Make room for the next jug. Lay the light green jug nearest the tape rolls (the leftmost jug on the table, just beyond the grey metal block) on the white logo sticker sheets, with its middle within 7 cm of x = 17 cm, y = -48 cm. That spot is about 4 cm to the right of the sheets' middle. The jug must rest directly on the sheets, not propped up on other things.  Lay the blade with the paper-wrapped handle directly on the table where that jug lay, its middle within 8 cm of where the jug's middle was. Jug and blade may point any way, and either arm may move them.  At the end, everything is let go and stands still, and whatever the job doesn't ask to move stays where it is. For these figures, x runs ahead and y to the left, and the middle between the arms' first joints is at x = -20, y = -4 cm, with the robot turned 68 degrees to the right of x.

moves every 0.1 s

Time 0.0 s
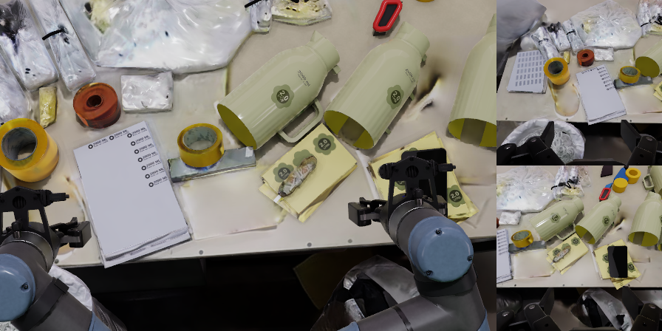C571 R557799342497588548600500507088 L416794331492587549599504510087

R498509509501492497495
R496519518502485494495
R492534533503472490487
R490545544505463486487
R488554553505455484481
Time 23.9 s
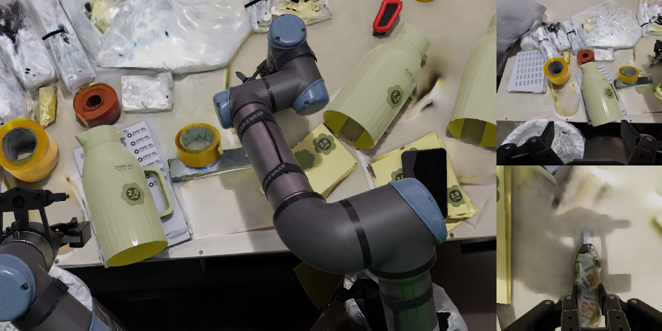C571 R519899434500600500427500569028 L416794331492587549599504510087

hold
hold
R500499500500500500527
R500499500500500500527
R500498500500500500527
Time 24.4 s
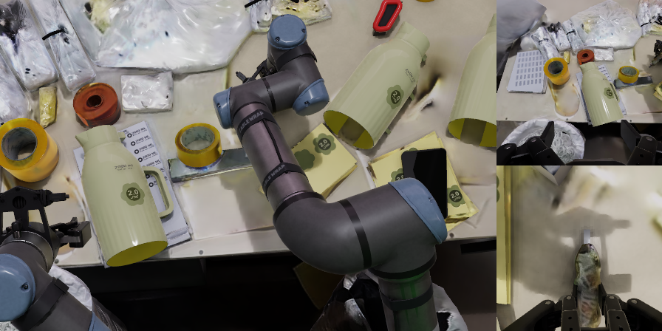C571 R519899434500600500427500569028 L416794331492587549599504510087

R500497500500500500527
R500487500500500500523
R500477500500500500507
R500457501
R500440501
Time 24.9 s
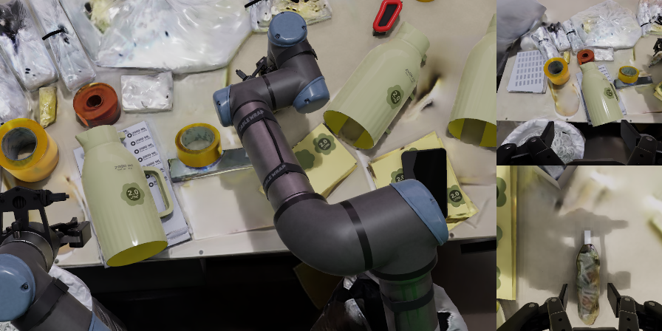C571 R519896434500600499427501568055 L416794331492587549599504510087

R500429501
R500423501
R500428500
R500436500
R500454500
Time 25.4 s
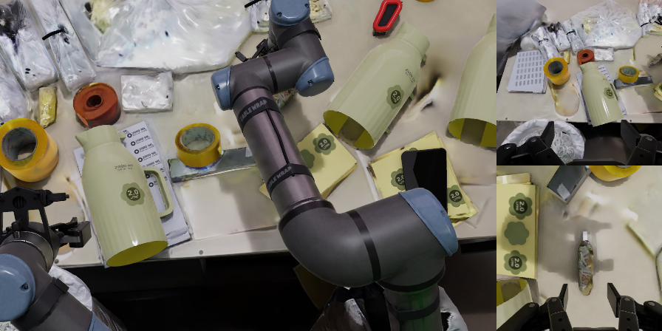C571 R519875434500600499427501568055 L416794331492587549599504510087

R500469500
R500481500
R500489500
R500493500
R500497501
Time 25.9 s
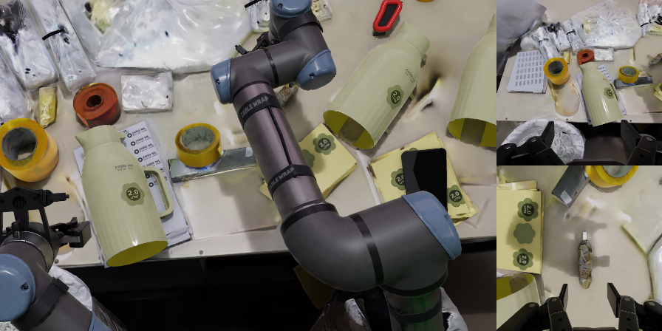C571 R519869434500600499427500568055 L416794331492587549599504510087

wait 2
R500503500
R500503500
R500504500
R500503500
R500504500
R500503500
R500503500
R500503500
R500503500
R500503500
R500503500
R500503500
R500503500
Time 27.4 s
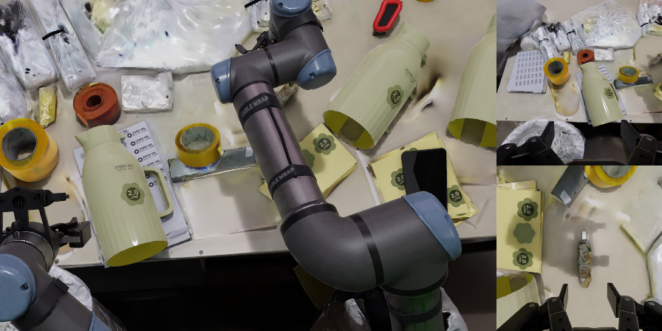C571 R519868434500600500427500568055 L416794331492587549599504510087

R500503500
R500502500
hold
hold
hold
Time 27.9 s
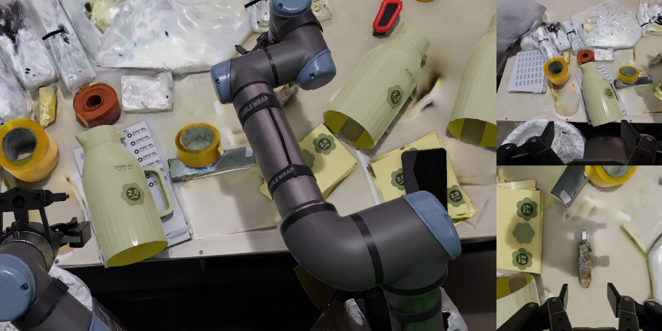C571 R519869434500600500427500568055 L416794331492587549599504510087

hold
hold
hold
hold
hold
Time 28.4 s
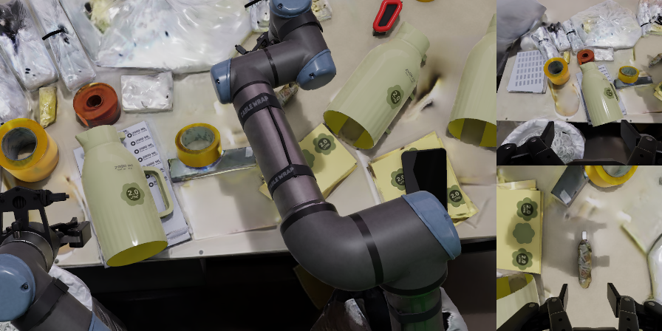C571 R519869434500600500427500568055 L416794331492587549599504510087

hold
hold
hold
hold
hold
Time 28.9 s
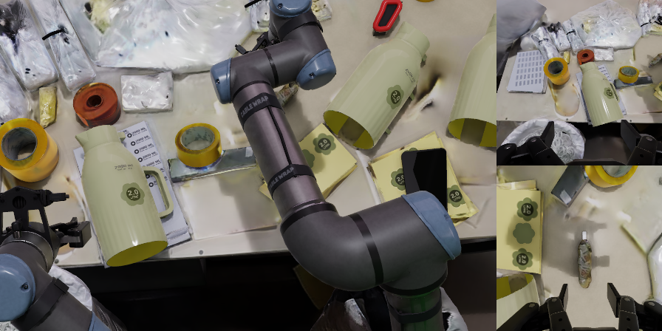C571 R519869434500600500427500568055 L416794331492587549599504510087

done
